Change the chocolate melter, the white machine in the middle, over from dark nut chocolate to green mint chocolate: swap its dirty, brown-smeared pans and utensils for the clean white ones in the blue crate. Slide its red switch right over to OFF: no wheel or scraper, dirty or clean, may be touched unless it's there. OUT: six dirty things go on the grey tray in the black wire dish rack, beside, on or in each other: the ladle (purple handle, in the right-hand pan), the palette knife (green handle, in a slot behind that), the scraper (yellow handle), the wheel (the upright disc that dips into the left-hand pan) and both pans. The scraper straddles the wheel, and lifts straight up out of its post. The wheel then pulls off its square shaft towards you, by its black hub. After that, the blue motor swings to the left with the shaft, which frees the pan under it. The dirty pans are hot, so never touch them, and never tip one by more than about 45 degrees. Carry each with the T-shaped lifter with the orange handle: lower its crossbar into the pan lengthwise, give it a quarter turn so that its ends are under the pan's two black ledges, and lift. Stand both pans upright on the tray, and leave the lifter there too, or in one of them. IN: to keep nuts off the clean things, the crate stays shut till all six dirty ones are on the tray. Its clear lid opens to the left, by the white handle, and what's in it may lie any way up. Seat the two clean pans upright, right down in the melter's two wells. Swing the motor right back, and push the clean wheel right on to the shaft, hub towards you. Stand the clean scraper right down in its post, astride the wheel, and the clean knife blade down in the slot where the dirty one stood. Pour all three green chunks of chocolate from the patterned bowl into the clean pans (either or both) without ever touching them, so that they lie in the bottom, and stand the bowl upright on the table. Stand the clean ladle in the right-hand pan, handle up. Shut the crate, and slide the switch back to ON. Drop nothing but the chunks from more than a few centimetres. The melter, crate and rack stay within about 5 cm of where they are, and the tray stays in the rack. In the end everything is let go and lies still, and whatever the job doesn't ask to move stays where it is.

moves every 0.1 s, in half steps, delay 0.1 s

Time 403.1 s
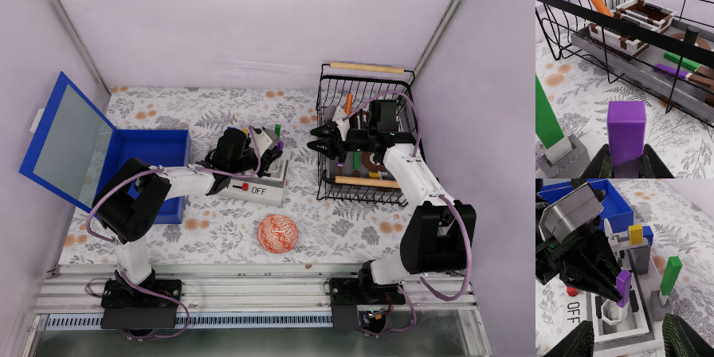C560 R536672381415542532536502593037 L518694388579534551554499416015

L501474502513498491490
L500476500513498491490
L500476500511498492490
L501476502511500492490
L504472505510500493490
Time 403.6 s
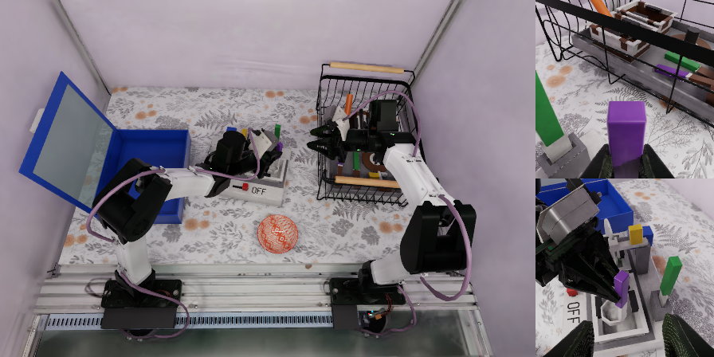C560 R536672381415542532536502593037 L518694387579531552555500416015

L502476503508500494490
L501484502
L500490500
L500494500
L499496498
